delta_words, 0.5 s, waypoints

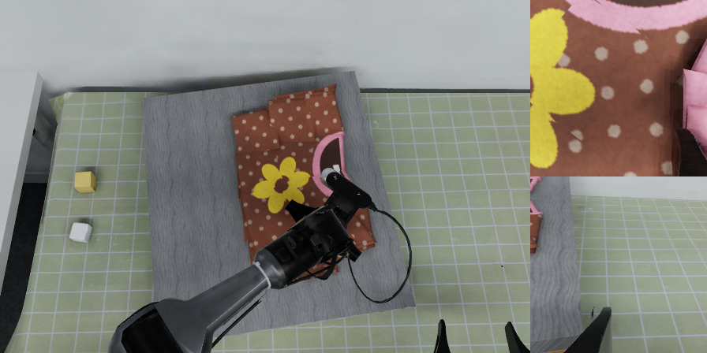R 339 830 71, 7 34 94, 100 -8 -5, 100. L 105 862 249, 12 95 29, 78 9 -62, 12. Camera 1005, 0 93 38, 100 0 0

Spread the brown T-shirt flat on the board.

R right 0 L left 4 up 9 near 6 tipaway 7 cw 9 tipleft 2 close 12
